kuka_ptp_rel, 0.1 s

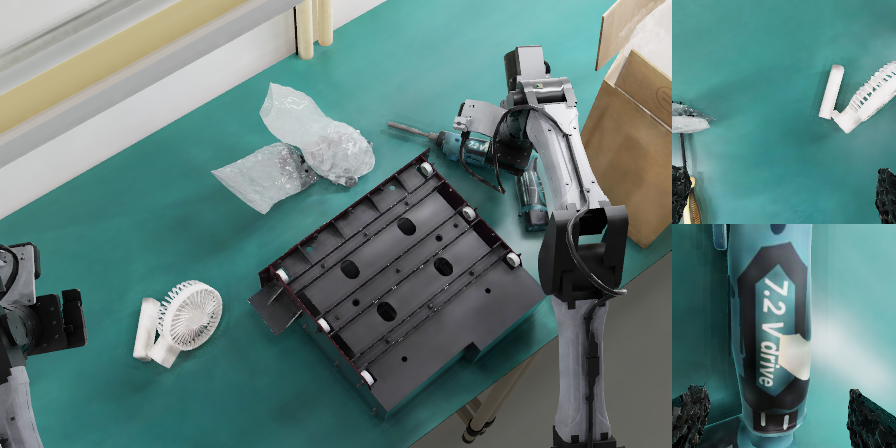R joints -5 144 134 -65 -1 -67, 547 -358 57, 27 -1 -96, 85 -47 24, 71. L joints 12 78 98 -85 5 11, 275 358 293, 43 0 -90, 1 -100 0, 94. Camera -138 58 1273, 44 -8 -90, -18 -98 0

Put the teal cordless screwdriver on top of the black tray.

R: PTP_REL {A1 0.02, A2 0.12, A3 0.13, A4 0.03, A5 0.01, A6 0.03}
R: GRIP(69.7)
